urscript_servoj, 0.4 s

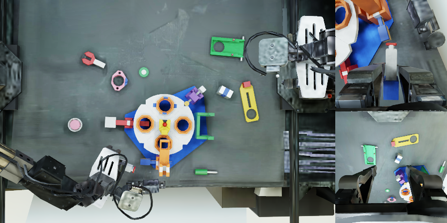R joints 1 -38 32 0 90 2, -6 -292 242, 0 10 -100, -100 1 0, 57. L joints -41 19 11 26 52 -35, -244 88 72, 15 -36 -92, -91 32 -27, 18. Camera -122 0 852, 3 -6 -100, 0 -100 6
servoj([0.0107, -0.6699, 0.5515, 0.0071, 1.5723, 0.0352]) # right
rq_move(24) # right
servoj([-0.7213, 0.3389, 0.1852, 0.4464, 0.9025, -0.6079]) # left
rq_move(183) # left

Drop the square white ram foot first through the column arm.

rq_move(22) # right
servoj([-0.7169, 0.2714, 0.2416, 0.6272, 0.8677, -0.4036]) # left
rq_move(255) # left
